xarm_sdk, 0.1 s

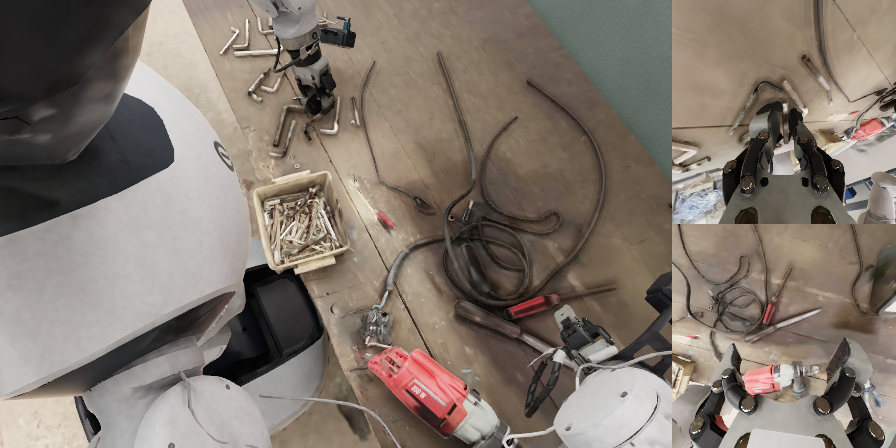R 460 -348 220, 55 14 -82, 26 -97 1, 120. L 345 243 20, 10 -40 -91, 45 -80 40, 8. Camera 145 -233 775, 14 30 -94, 91 -42 0
right.set_servo_cartesian([460.2, -347.8, 220.1, 179.3, -34.8, 15.6])
right.set_gripper_position(850)
left.set_servo_cartesian([345.4, 243.0, 20.4, 156.4, 5.8, 27.0])
left.set_gripper_position(55)

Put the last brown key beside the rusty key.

left.set_servo_cartesian([345.4, 242.9, 20.5, 156.0, 6.0, 26.9])
left.set_gripper_position(129)
